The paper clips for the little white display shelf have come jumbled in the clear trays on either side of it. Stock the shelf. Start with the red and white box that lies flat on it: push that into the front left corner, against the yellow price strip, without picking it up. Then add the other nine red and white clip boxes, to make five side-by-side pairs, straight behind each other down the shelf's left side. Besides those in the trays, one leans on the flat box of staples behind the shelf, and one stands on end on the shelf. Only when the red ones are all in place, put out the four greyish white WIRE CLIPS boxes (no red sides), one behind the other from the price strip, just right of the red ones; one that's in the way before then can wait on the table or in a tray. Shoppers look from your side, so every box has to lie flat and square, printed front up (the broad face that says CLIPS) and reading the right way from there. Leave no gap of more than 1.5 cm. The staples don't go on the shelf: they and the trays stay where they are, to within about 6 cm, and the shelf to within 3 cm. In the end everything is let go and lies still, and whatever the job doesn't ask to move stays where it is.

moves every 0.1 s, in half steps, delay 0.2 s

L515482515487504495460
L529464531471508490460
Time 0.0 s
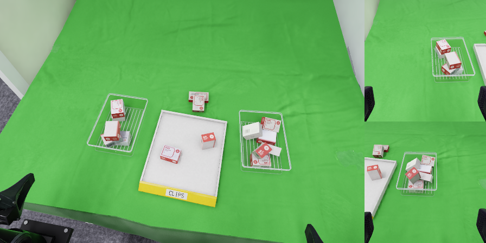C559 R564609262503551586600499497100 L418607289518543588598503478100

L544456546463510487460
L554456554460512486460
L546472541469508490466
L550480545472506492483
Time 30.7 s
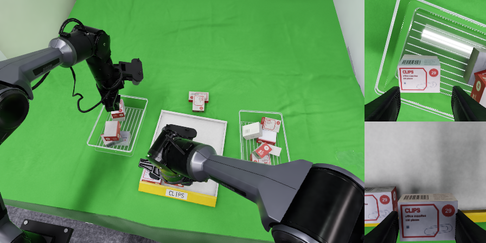C559 R496660300504599514597499477051 L451652359505600503514502401048

R502498510 L495502505
R502498508 L495502503
R501498504 L496502501
hold
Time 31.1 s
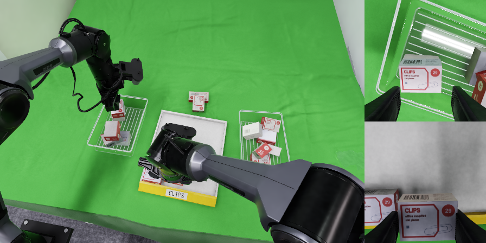C559 R496660301505599515597499476051 L451652360505600503514502401048

hold
hold
hold
R502510500502498502490 L496516501498500500520
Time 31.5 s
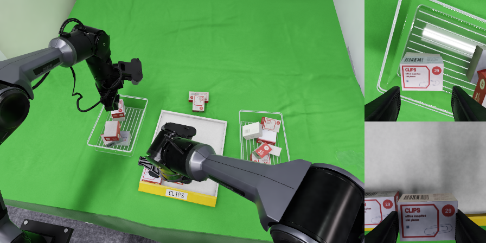C559 R496659302505599516597499476051 L450652360504600503514502401048

R504518501504498501490 L495530503494498501520
R506520499 L495530503494500501510
R505524497 L497528503
R505528495 L501520504
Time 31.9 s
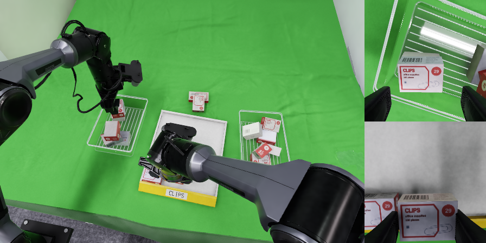C559 R496661302504598518597500477051 L449656360503600500515499401067

R505530495 L503520505
R505522495 L502516502
R503520495 L500516500
R503520493 L500518498
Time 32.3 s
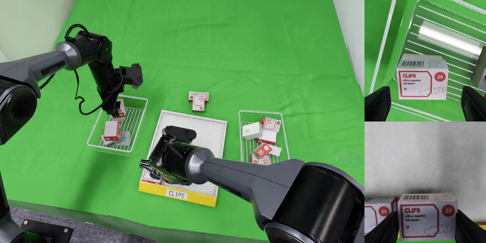C559 R496664302504598518597500477051 L449658360503600500515500401067

R503524493 L500520498
R504526491 L502522498
R505520493 L502516498
R505514493 L502510498
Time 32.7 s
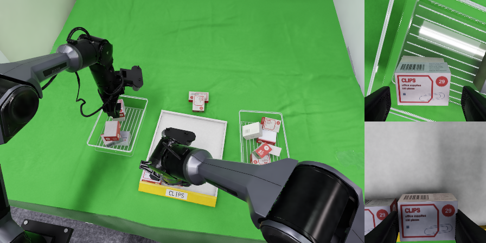C559 R496666302504598518597500477051 L449661361503600500516500401067

R505508495 L502504498
R505506495 L502504498
R505506495 L502502498
R505506495
